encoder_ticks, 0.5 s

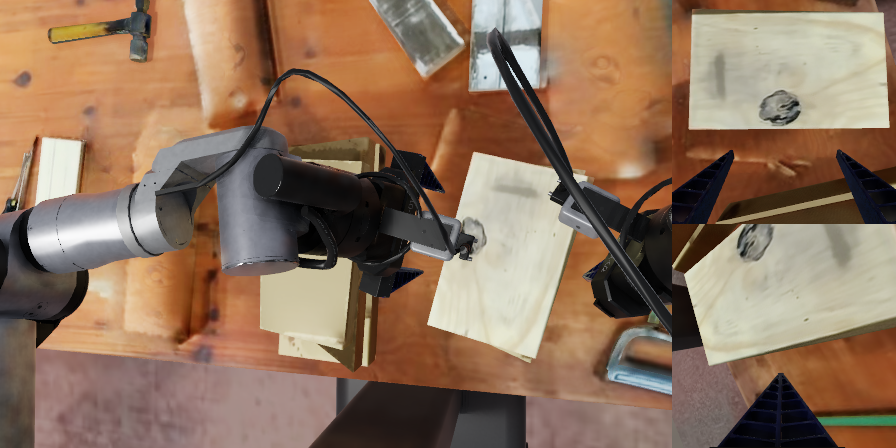R joints -51 -89 61 -97 -120 72 -133, 267 -303 102, -20 46 -87, 76 -48 -43, 0. L joints -84 31 -71 -91 89 63 117, 317 -116 118, -11 -45 -89, -97 25 0, 103. Camera 322 -210 804, 0 30 -95, 1 -95 -30
1467,1040,2742,945,688,2866,539,0,1093,2398,1239,1010,3060,2762,3382,103

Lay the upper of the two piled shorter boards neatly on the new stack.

1472,1062,2751,954,704,2852,545,0,1122,2371,1214,1041,3035,2733,3397,103
